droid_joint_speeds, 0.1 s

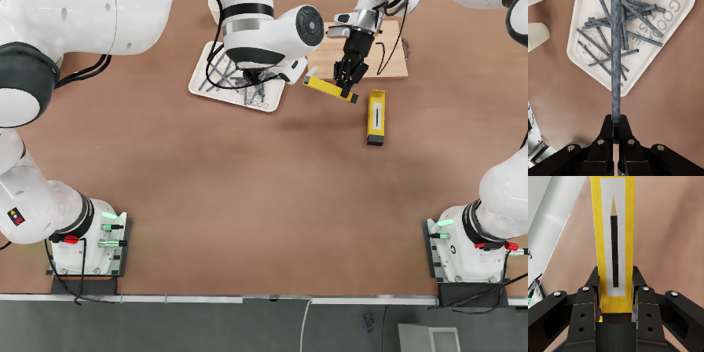R joints -5 49 34 -92 17 91 -86, 387 -187 114, -82 30 -48, 57 44 -70, 30. L joints -51 16 -12 -108 38 106 -5, 384 102 239, 38 43 -82, -86 -15 -48, 7. Camera -222 21 1028, 35 2 -94, 2 -100 -1

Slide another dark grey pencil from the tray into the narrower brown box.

[0.00, 0.00, 0.00, 0.00, 0.00, 0.00, 0.00, 1.00, -0.11, 0.05, -0.08, 0.19, 0.13, -0.28, 0.59, 1.00]
